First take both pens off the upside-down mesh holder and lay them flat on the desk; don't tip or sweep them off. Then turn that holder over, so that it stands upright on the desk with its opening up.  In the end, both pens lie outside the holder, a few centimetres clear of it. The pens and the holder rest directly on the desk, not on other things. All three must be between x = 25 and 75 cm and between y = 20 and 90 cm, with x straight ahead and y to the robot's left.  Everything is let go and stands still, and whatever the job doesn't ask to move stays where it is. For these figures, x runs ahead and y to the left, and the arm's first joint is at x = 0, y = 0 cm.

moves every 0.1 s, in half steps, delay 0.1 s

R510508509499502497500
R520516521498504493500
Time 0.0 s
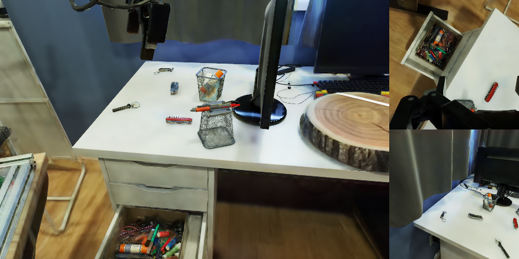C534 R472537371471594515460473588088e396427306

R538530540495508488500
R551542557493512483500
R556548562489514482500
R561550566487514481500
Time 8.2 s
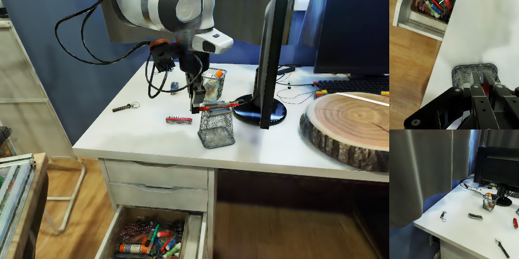C534 R497589406500600501478499598010e439447339

R462432527
R450448549
R445468566
R444484576496504501490
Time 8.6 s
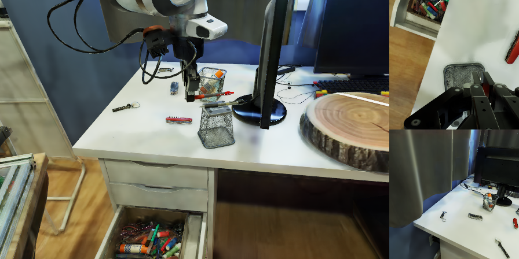C534 R492582411500600502476498597010e435444338

R459492560496506501490
R466504565496506499490
R471516570496506499490
R466526579496506499490
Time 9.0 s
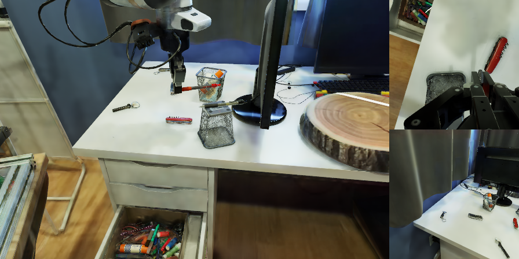C534 R484582420499600502477498597010e433445341

R476524568496504499490
R475532570494504498490
R475540570495504496490
R471546575495504496490
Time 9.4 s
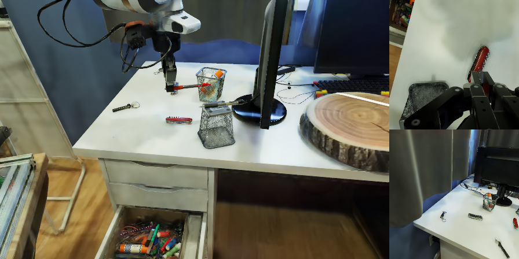C534 R477586429498600502477497597010e433448346

R480540563495504496490
R481544565496504494490
R482546570496504494490
R477550577496502492490
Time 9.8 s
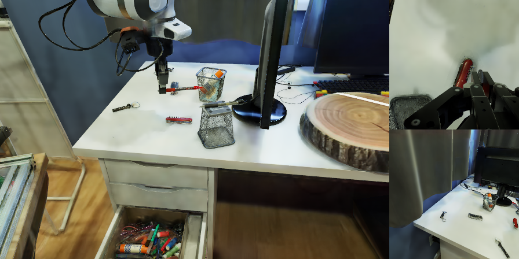C534 R470591437496600502478498597010e434453353

R485544567496502492490
R482546568496502492490
R482548570497504491490
R480552575497504491490
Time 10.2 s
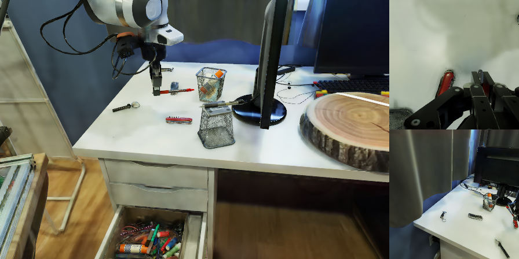C534 R464597446496600502477498597010e434459359

R487544565497504491490
R488552561497502491490
R495554555495502490490
R498556550495502490490
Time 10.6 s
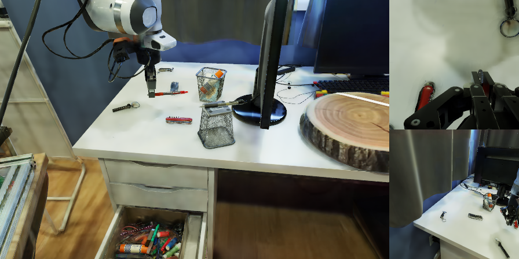C534 R459603454496600502477498597010e433465364

R500550544497502491490
R506548533497502491490
R513542525497502491490
R517536518497502489490
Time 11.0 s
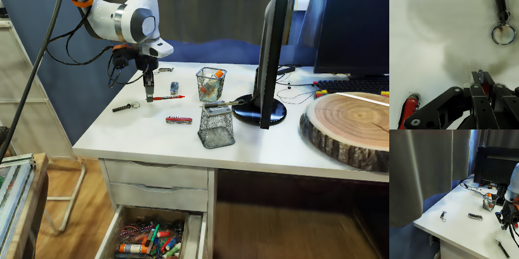C534 R456610457495600501477498597010e433471368

R518532516497502489490
R518528516497502489490
R515526518499502489490
R515526518499502489490
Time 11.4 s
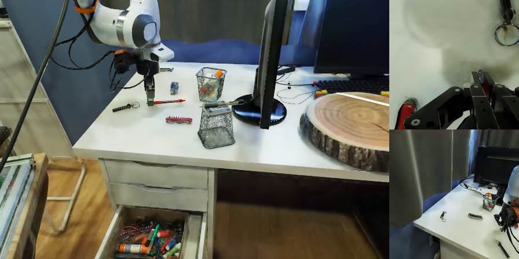C534 R456613457495600500477499597010e433474370

R515526518499502489490
R516522516499502489490
R516516516499502489490
R516512516499502489490
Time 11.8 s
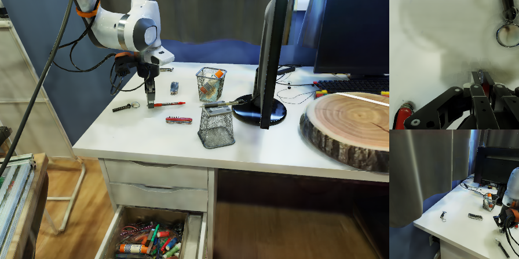C534 R456616458495600500478499597010e433475370

R514508515499502489490
R514508515499502489514
R514508515499502489514
R511508512499502491514
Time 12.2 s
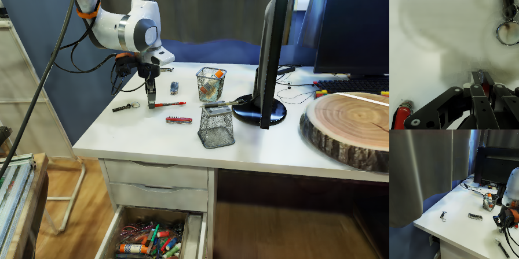C534 R457616458496600500478499598014e433476371

R506506508500502494506
R504504506
R504502501
hold
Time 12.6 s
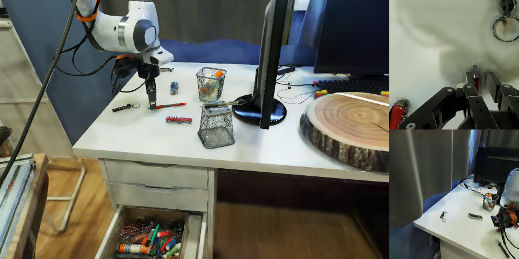C534 R458617460500600500479500598024e432477372

R503498497
hold
hold
hold
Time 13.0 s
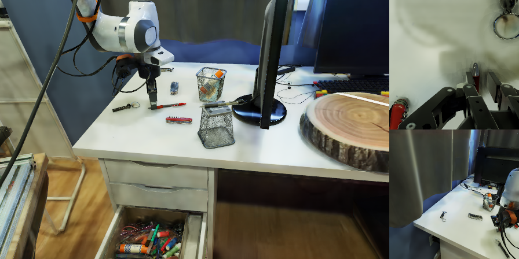C534 R459617460500600500479500598024e432478372

hold
hold
hold
hold
hold
hold
R497498497
R496498499
R496498499
R496498499
R497498497
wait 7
R500490500
R500482500
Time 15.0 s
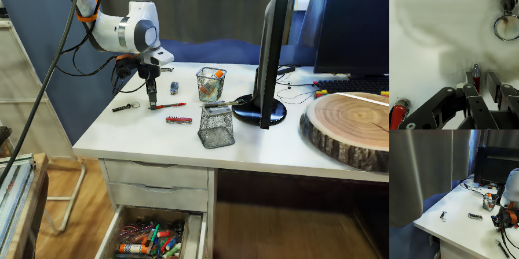C534 R458617460500600500479500598024e432477372

R501456498
R501434496
R518412478
R530398459496498499500
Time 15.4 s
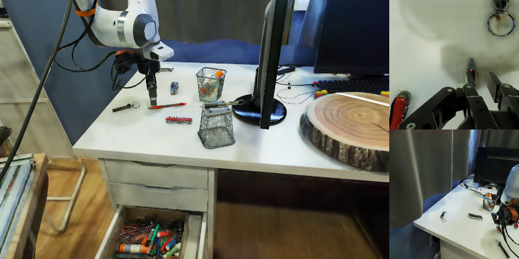C534 R459610461501600502479498598024e432472370

R545408439
R551424426496500501500
R553440422496500501500
R551450422
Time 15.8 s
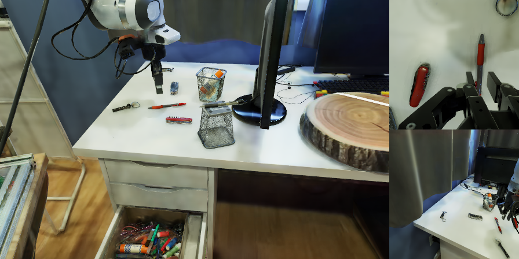C534 R468597453503600502478499598024e432463363

R549454426497498501500
R548454429498498499500
R531464451
R534464454
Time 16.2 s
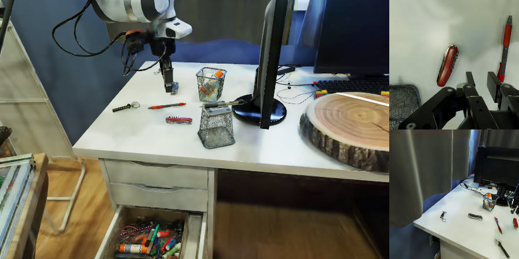C534 R477591443504600501478500597024e433457356

R538462454500500500500
R548456448
R538466460
R544464455500502500500
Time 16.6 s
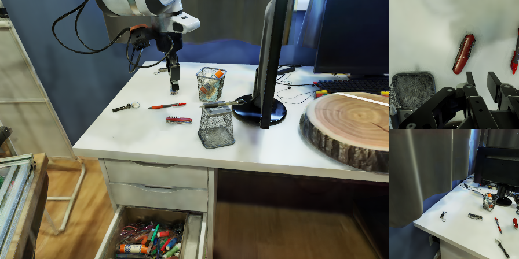C534 R484586436506600501477500597024e434452351

R545464452501500498500
R551462445
R560462439
R565466437503502499500
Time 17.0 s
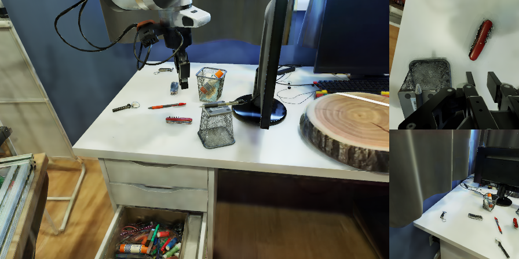C534 R491582428508600501477501597024e434449347

R565470437
R543480457
R538484466504500499500
R534488473
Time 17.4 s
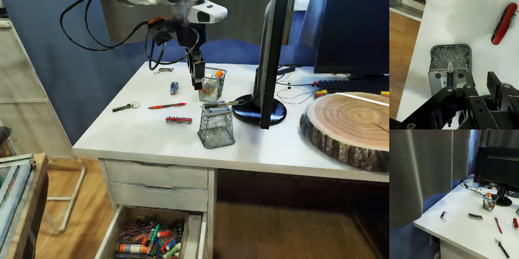C534 R500578418509600500477502597024e435446342

R533490475
R535490478
R531490481
R527490488
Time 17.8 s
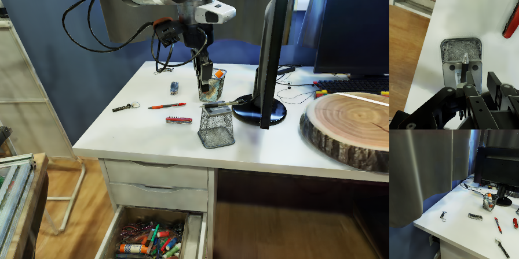C534 R505578413509600501477502597024e435445340

R521490492504500499500
R518492495
R516492495
R518492495
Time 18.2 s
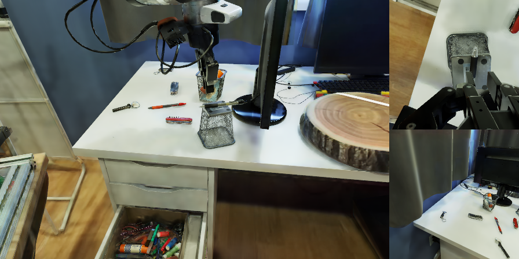C534 R507577411510599501476501597024e436445339

R519492494
R517492499
R512494502
R508494507
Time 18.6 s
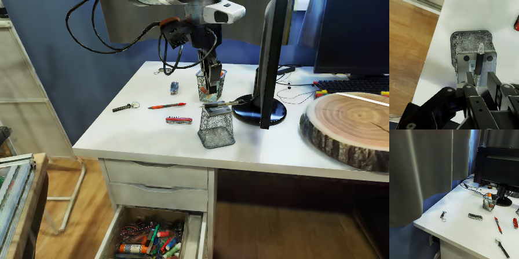C534 R509577409510599501476502597024e436445338

R506494508
R506494508
R506494508
R506496508
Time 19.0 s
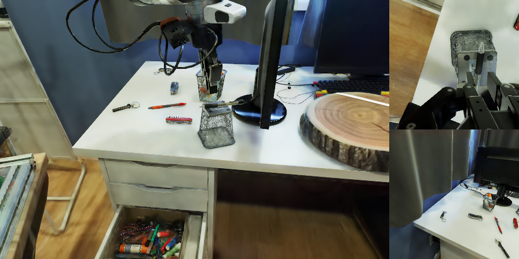C534 R509576409510599502476500597024e436445338

R504496506
R504498508
R502500507
R502500507
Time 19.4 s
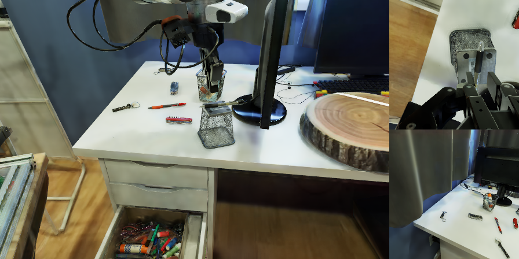C534 R509576410510599503477500597024e436444338

R503500505
R503500503
R504502501
hold
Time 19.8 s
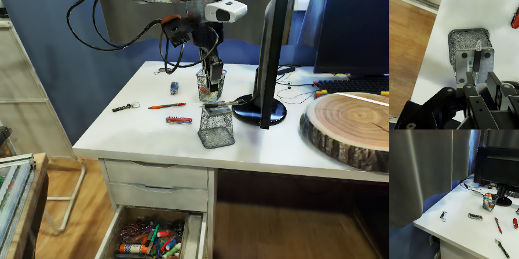C534 R509575410510599503477499597024e435444338

hold
R500504500
R499504502
R499504502
R499504502
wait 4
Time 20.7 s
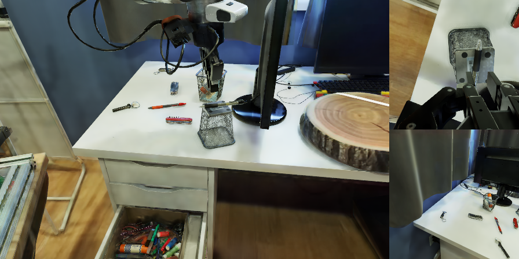C534 R510576410510599503477500597024e436445338

hold
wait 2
R499518502498508499500
R499536504498514499500
R501538504498514499500
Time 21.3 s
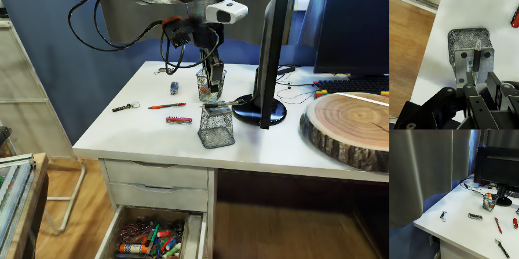C534 R509577411509600502479500598024e436446339

R504542506501512498500
R508540507501510496500
R511536506501510496500
R511532506501508496500
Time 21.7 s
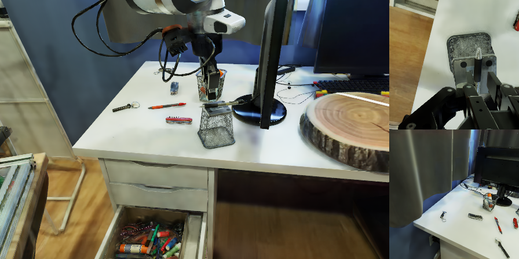C534 R508583411508600501483501599024e438448342

R512528508502506494500
R512520508502506494500
R511518506502504494500
R511518504502504494500
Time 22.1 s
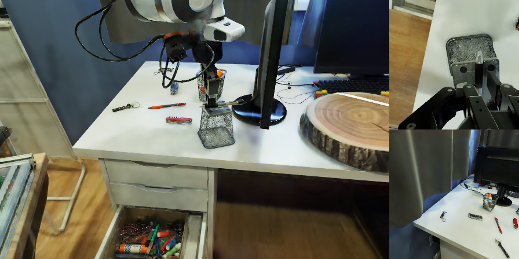C534 R508587411508600500485501599024e439450343

R510520503502502494500
R510516503502502494500
R510512503502502494500
R511506504502502492500
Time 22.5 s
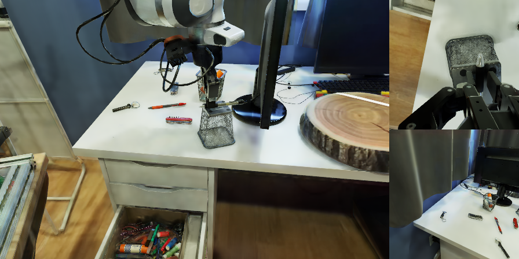C534 R508589411507600500485501599024e440451344

R511502504504502493500
R510500503502502494500
R506502500
R503502497
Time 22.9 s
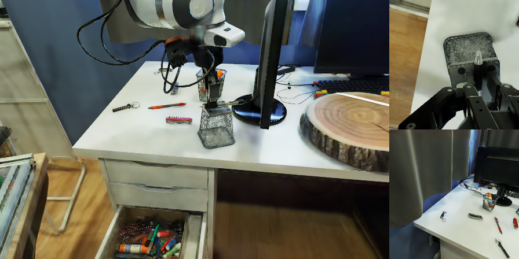C534 R509589412509600501486500599024e440452345

R501502498501500498475
R499502497501500498475
R499500497500500500478
R497500495500500500488
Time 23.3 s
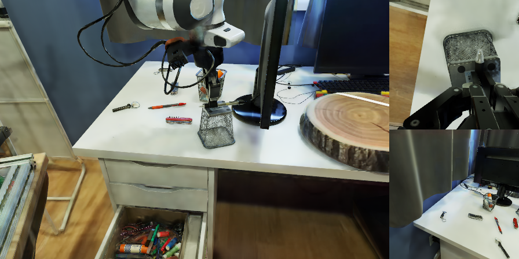C534 R510589412510599501486500599010e440452345

R497500495500500500490
R497500495500500500490
R497500495500500500490
R497500495
R497500495
R497500495
R497500495
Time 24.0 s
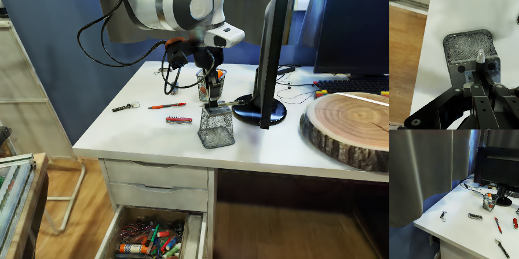C534 R510589412511599502486500599010e440452345

R497500495
R497500495
R497500497
R497500497
R497500497
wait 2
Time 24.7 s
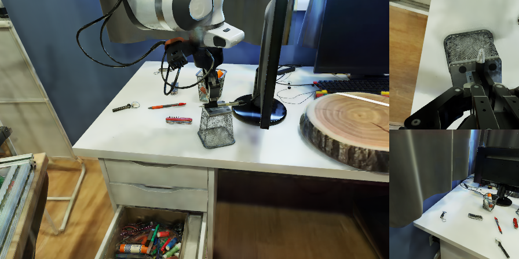C534 R510589411511599501486500599010e440451344

hold
R498494499
R498488499
R499470502
R499452502
R489438515
R476430528
R455444548
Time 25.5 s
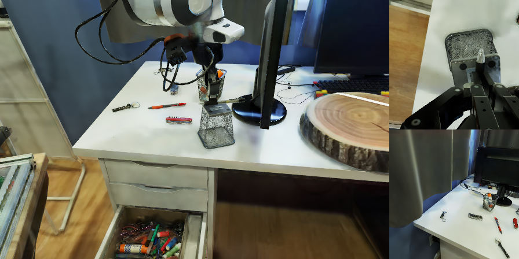C534 R509585412511599501486500599010e438450344

R437460566
R431476570499498502490
R430494572
R435504571
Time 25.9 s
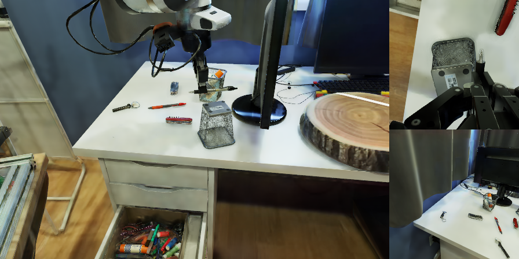C534 R500582421511599502485500599010e434448345

R439512571
R446528571
R449542574499498502490
R454550578
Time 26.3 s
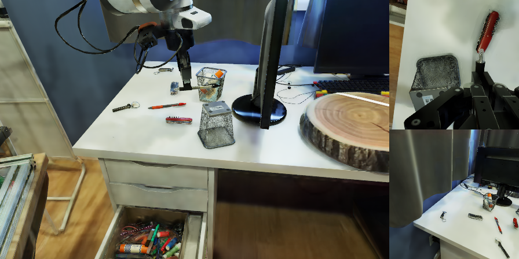C534 R489585428511599501484501599010e431449349

R460556584
R463560589
R464562591
R480546575
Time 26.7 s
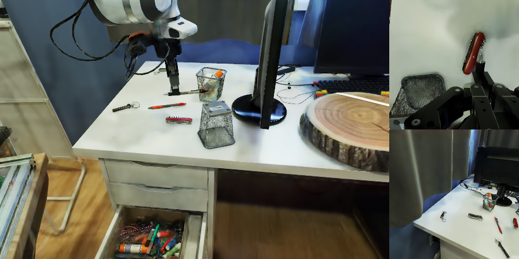C534 R480593436510600500483502599010e431454355

R482546576504498499490
R479548577
R473554582
R474562580
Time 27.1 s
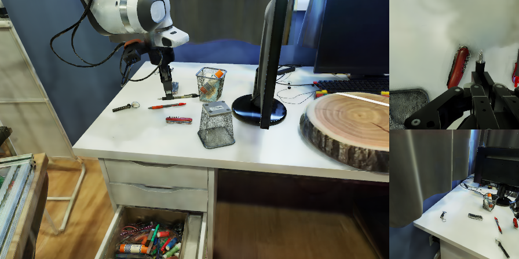C534 R475600442509600500482502598010e430460361

R478564573
R490560564
R499550554
R508542547
